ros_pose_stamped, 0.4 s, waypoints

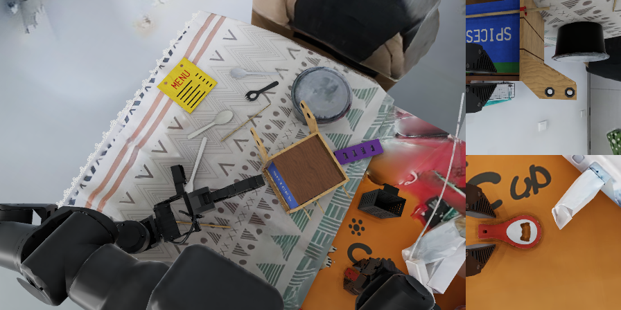R 229 -318 24, 0 -1 -100, -99 15 0, 37. L 305 26 152, 76 -65 0, 0 0 100, 14. Camera 164 18 1035, 19 11 -98, 49 -87 0
right_pose: {position: {x: 0.2287, y: -0.3179, z: 0.0243}, orientation: {x: 0.654, y: -0.757, z: 0.002, w: 0.004}}
right_gripper: {position: 0.0366}
left_pose: {position: {x: 0.3049, y: 0.0258, z: 0.1524}, orientation: {x: 0.643, y: 0.294, z: 0.296, w: 0.643}}
left_gripper: {position: 0.0137}

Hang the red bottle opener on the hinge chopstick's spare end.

right_pose: {position: {x: 0.2294, y: -0.3174, z: 0.0099}, orientation: {x: 0.654, y: -0.757, z: 0.002, w: 0.004}}
right_gripper: {position: 0.0373}
left_pose: {position: {x: 0.3048, y: 0.0259, z: 0.1524}, orientation: {x: 0.643, y: 0.293, z: 0.297, w: 0.642}}
left_gripper: {position: 0.0134}
